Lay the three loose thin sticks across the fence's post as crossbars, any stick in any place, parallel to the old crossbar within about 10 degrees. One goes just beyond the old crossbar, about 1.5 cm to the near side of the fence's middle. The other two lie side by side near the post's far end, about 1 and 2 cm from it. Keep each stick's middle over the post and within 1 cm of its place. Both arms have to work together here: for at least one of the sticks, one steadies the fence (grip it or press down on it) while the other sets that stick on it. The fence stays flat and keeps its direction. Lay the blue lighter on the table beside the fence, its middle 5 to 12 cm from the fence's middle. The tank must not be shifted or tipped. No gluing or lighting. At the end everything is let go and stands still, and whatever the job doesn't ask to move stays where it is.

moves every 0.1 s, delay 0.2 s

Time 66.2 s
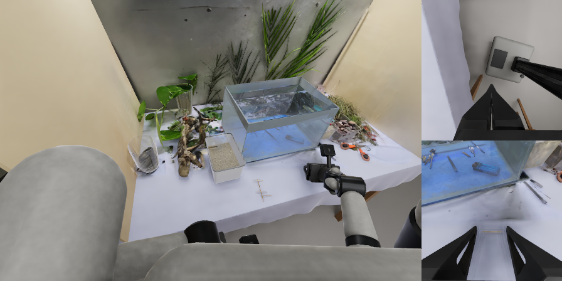C546 R606663368502567574600501496057e573609254 L508658282520598506523501403000e427586261

R501505501
R500506500
R499504501
R500502501
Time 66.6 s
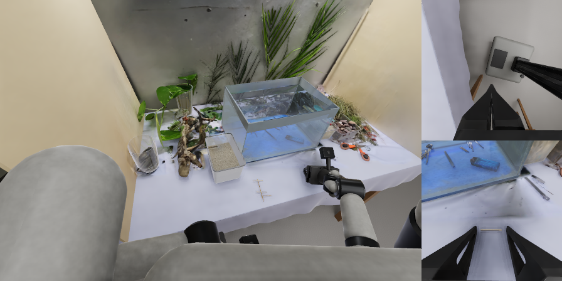C546 R606665367502567574600502496057e573609254 L508658282520598506523501403000e427586261

hold
hold
hold
hold
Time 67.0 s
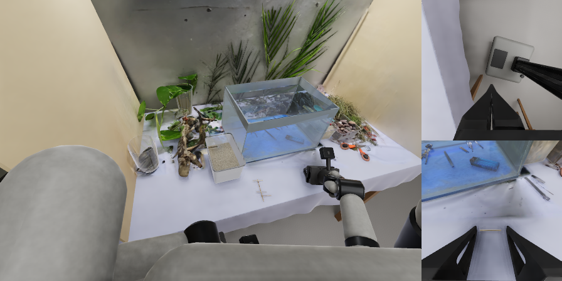C546 R606666368502567574600501496057e574609254 L508658282520598506523501403000e427586261

hold
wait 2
R500500500500500499494
R499500500500500499494
R498500501500499500481
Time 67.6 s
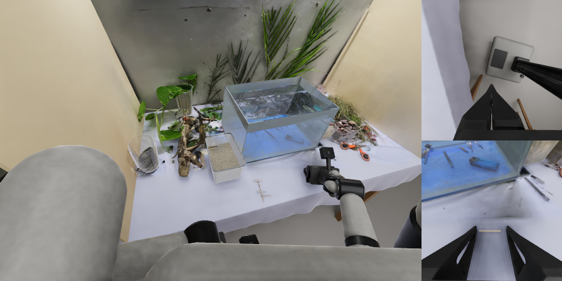C546 R607666368503567574600501496056e574609255 L508658282520598506523501403000e427586261

R497499501500499500484
R498500500500500500493
R498499500500500500495
R499499500500500500495
